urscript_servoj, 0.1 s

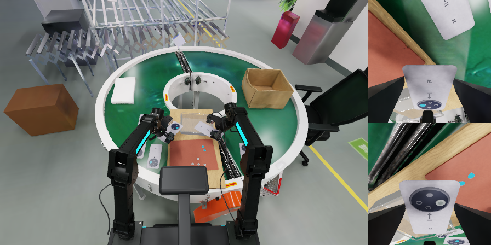R joints 4 122 112 -63 -18 -49, 476 -178 144, 24 34 -91, -81 58 0, 74. L joints -13 116 99 -51 10 19, 456 114 133, 32 -24 -92, 57 82 -1, 74. Camera -104 27 922, 64 -2 -76, -1 -100 2
servoj([0.0642, 2.1368, 1.9593, -1.1057, -0.3224, -0.8629]) # right
rq_move(31) # right
servoj([-0.2337, 2.0315, 1.7321, -0.8964, 0.1748, 0.3357]) # left
rq_move(31) # left

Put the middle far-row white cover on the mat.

servoj([0.0040, 2.1594, 2.0155, -1.1113, -0.3037, -0.7782]) # right
rq_move(77) # right
servoj([-0.2830, 1.9646, 1.6843, -0.9044, 0.2081, 0.4252]) # left
rq_move(78) # left
